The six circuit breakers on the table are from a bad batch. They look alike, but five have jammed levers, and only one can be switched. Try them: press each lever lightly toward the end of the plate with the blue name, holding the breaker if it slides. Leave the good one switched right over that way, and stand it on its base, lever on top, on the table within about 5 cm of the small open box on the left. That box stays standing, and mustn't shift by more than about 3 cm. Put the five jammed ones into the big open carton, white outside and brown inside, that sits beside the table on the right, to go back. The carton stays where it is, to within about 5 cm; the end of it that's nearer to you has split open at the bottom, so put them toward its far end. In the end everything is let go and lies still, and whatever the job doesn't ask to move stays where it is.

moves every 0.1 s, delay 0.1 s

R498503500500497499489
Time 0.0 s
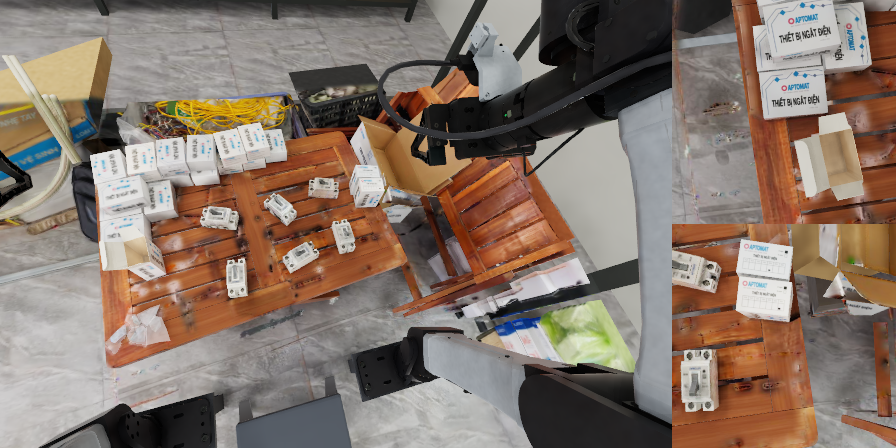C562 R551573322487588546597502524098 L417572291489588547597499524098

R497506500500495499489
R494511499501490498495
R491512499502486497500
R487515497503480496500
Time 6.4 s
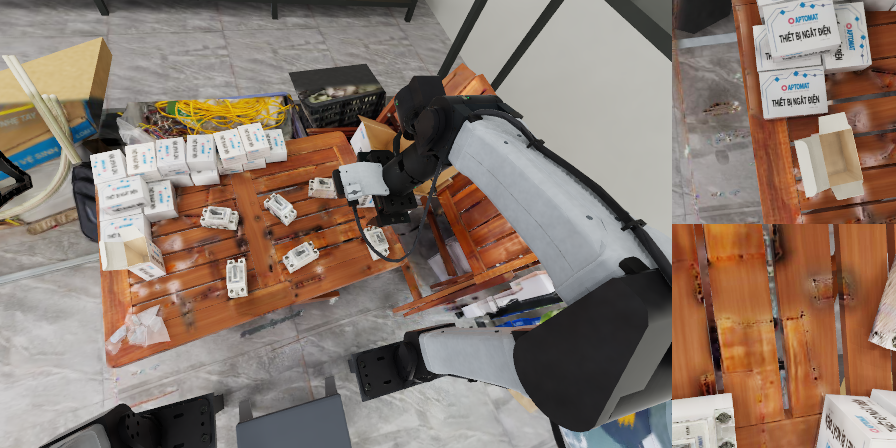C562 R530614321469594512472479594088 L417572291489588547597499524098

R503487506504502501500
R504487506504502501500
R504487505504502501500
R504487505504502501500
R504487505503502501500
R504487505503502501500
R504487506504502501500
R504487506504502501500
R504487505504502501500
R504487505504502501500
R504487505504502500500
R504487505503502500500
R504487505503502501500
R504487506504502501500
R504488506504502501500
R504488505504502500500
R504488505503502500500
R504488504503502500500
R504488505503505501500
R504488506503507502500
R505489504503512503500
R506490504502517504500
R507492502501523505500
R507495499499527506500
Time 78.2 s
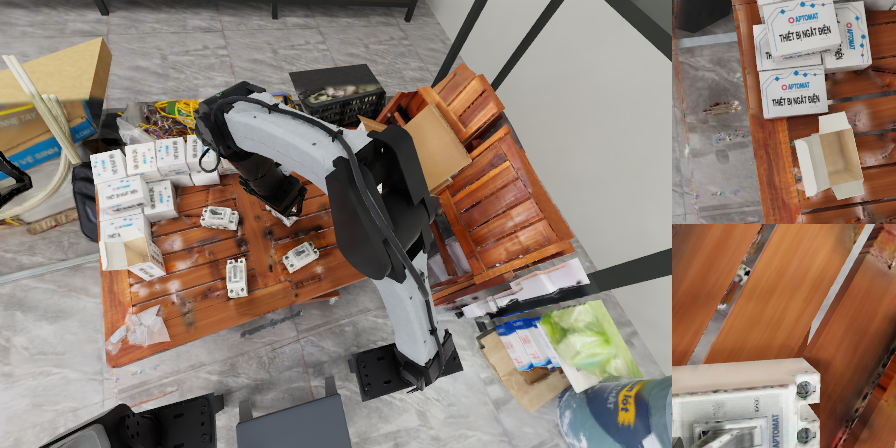C562 R494632327532594508577479440061 L417572291489588547597500524098

R501503499499501500491
R501503499499501500494
R501503499499501500490
R501503499499501500493
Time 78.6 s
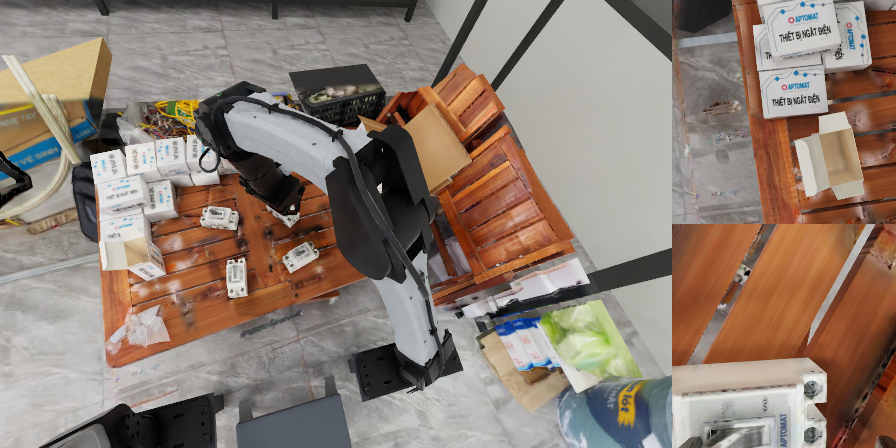C562 R494632327532594508577479440049 L417572291489588547597500524098

R501503499499501500491
R501503499499501500493
R501503499
R501503499
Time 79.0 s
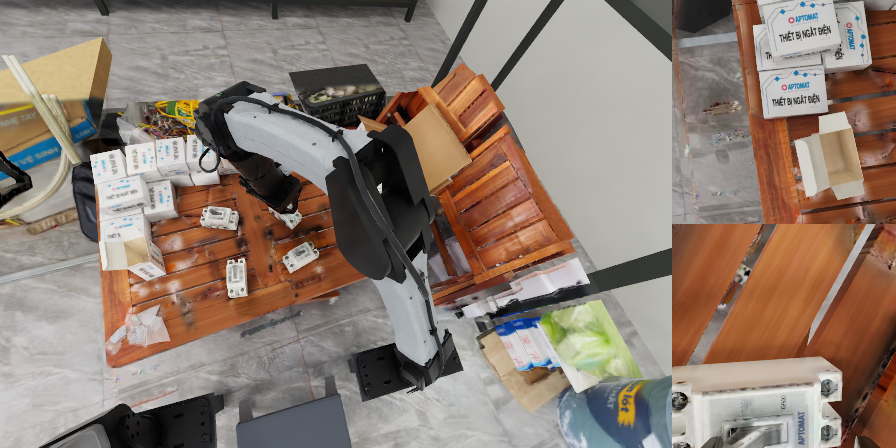C562 R494632327532594508577479440040 L417572291489588547597500524098

R501503499
R501502499
R501502499
R501502500
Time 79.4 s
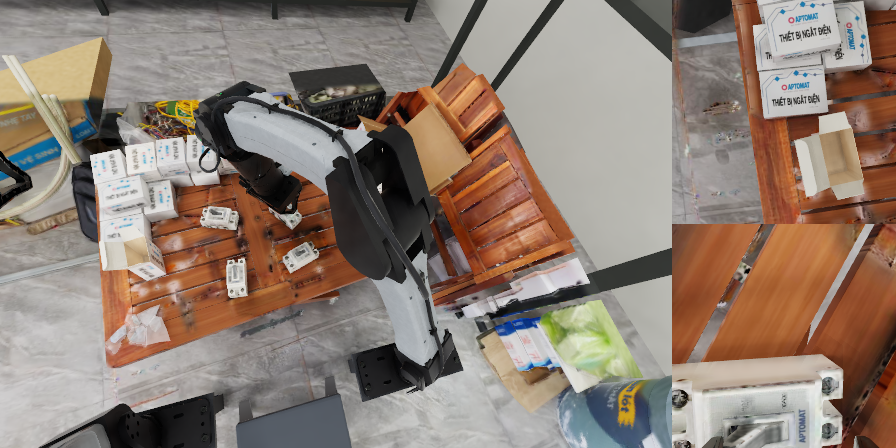C562 R494632327531595508577479440040 L417572291489588547597500524098

R501502500
R501502499
R501502499
R501502499
R501502500
R501502500
R501502500
R501502499
R501502499
R501502499
R501502499
R501502499
R501502499
R501502499
R501502499
R501502499
R501502499
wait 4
R500500500493480498522
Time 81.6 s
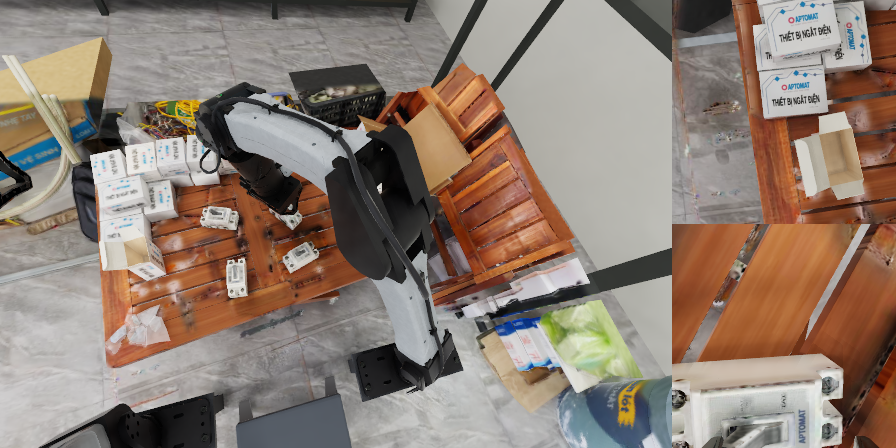C562 R494632326532595507577479440040 L417572291489588547597500524098

R500500500487459496522
R500500501481442495510
R500500501478433494500
R500500501477429494500
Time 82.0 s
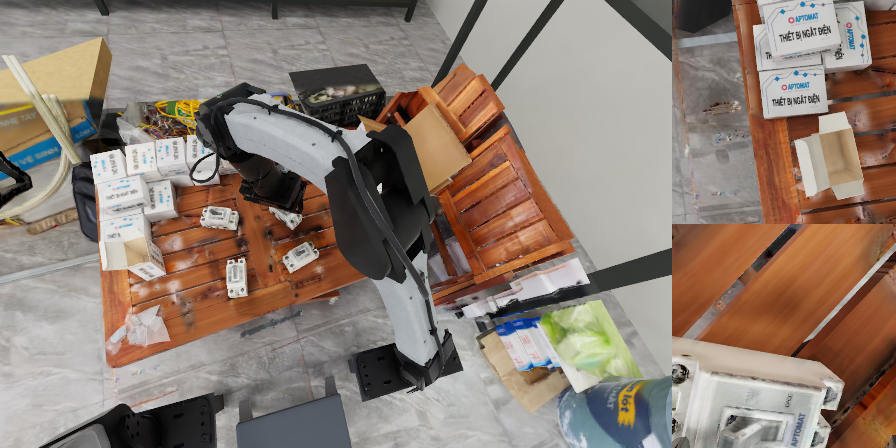C562 R494632326532595507593470480061 L417572291489588547597500524098

R500500501476427494500
R501500500475426493500
R500499500475426493500
R499502501485444501500
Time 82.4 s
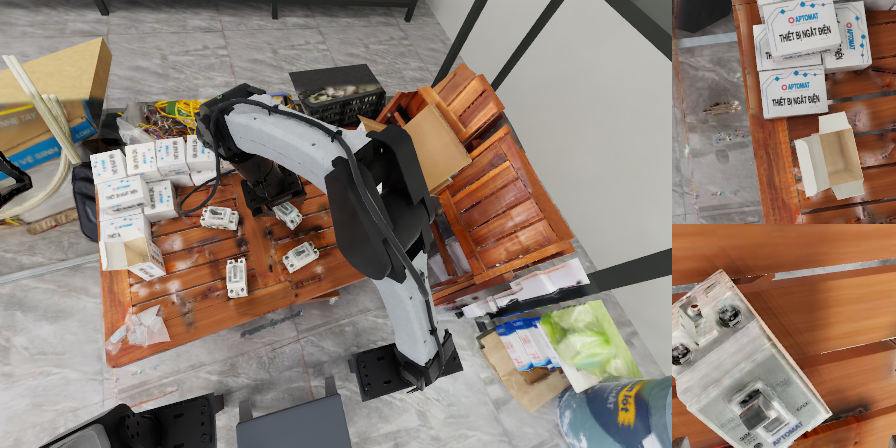C562 R494633326532595507581469550061 L417572291489588547597500524098

R498505503494463509500
R499503501500478515500
R500497502502486518500
R500496501503490520500
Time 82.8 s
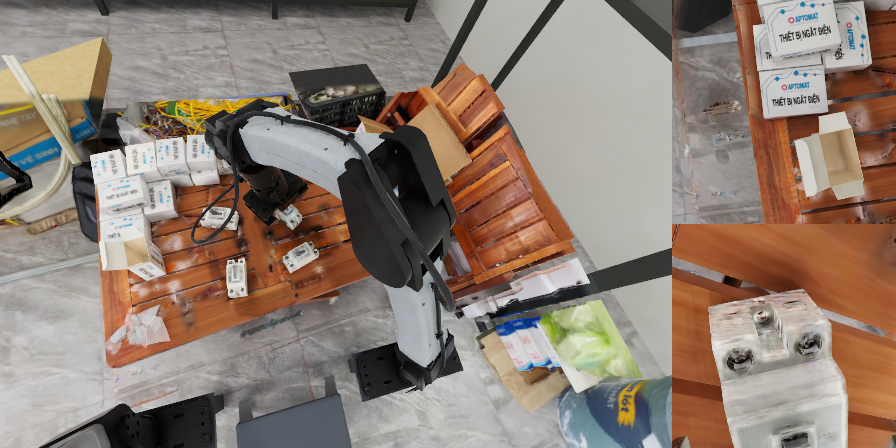C562 R493637327516598514566479572061 L417572291489588547597500524098

R500500500503491520500
R500503498502492520500
R499503497502492520500
R498502497502492520500
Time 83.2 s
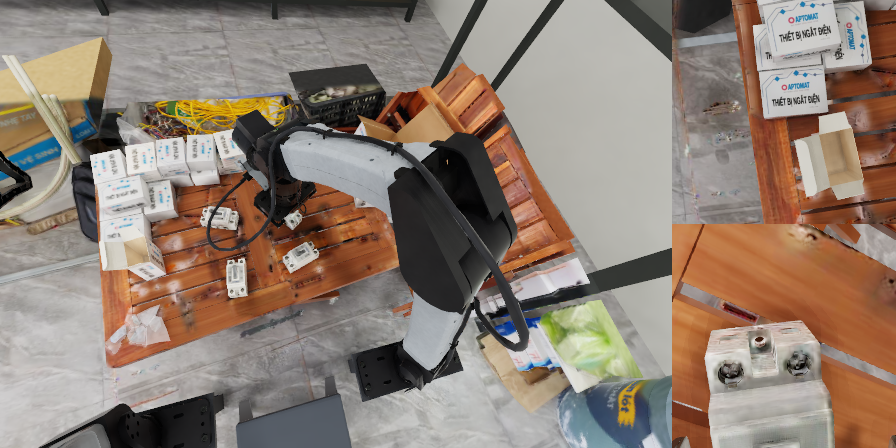C562 R494639328494597522566488574061 L417572291489588547597500524098

R497501497502492520500
R497500497502492517500
R497500497501493514500
R496497497500494509500
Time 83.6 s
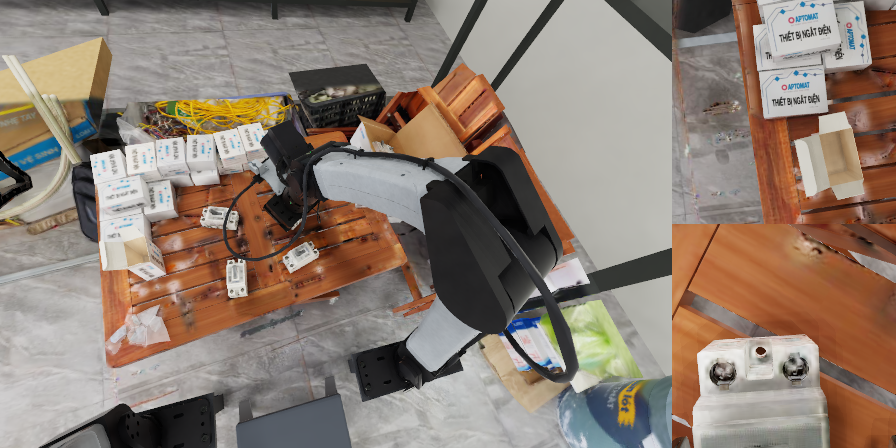C562 R494641328476594525564496577061 L417572291489588547597500524098

R496495498500495506500
R496493500500496504500
R497493501501497503500
R497493502501498503500
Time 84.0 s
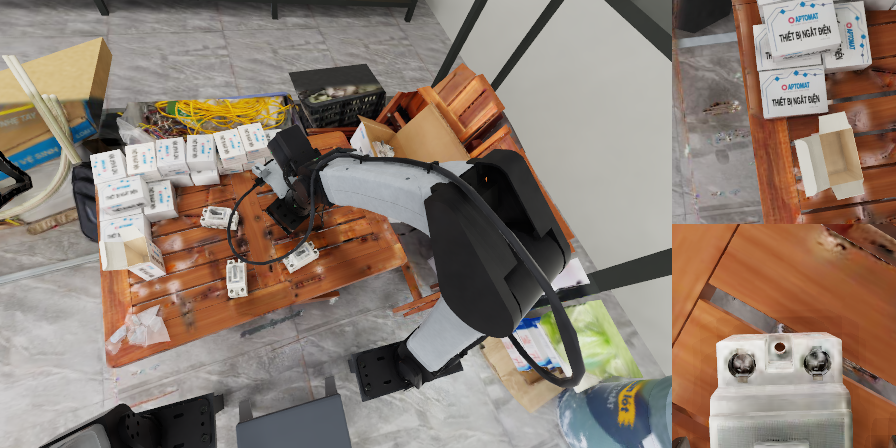C562 R493642327472593523562499578061 L417572291489588547597500524098

R498493502501498502500
R498493502501498502500
R498493503501498502500
R498493503501498502500
R498493503501498503500
R498493503501498503500
R498493503501498502500
R498493502502498502500
R498493503502498502500
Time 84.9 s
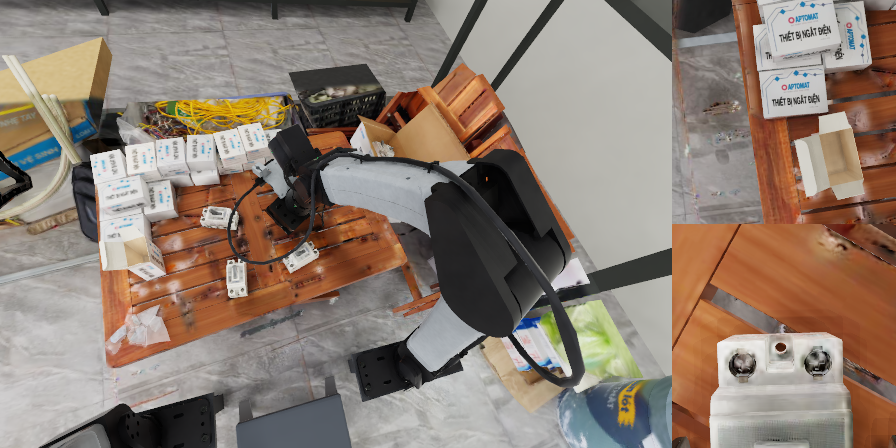C562 R493642327472593523562500578061 L417572291489588547597500524098

R498493502502498502500
R498493503502498502500
R498493503502498502500
R498493502502498502500
R498493503502498502500
R498493503501498502500
R498493503502498502500
R497493503502498502500
R497493503502498502500
R498493503502498502500
R498493503501498502500
R498493503501498502460
R497493503502498502460
R497493503502498502460
R498493503502498502470
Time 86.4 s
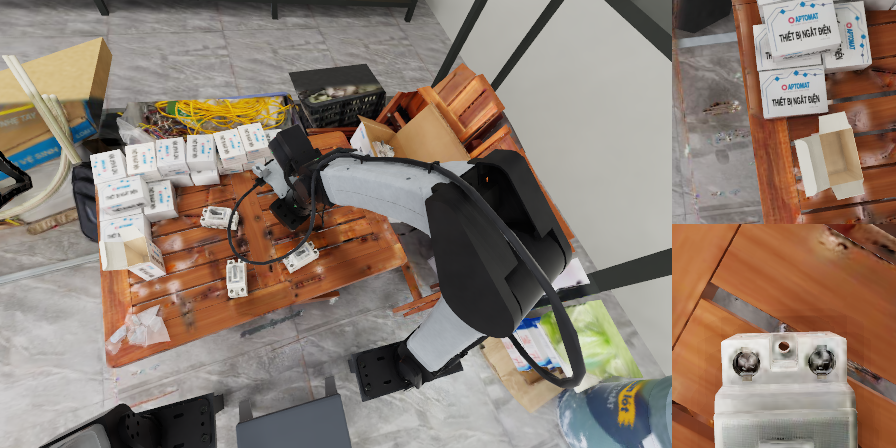C562 R493642327472593523562500578030 L417572291489588547597500524098

R498493503502498502470
R498493503502498502470
R498485503502498502490
R499477504502498502490
R505463510501501505490
R507451520503504509490
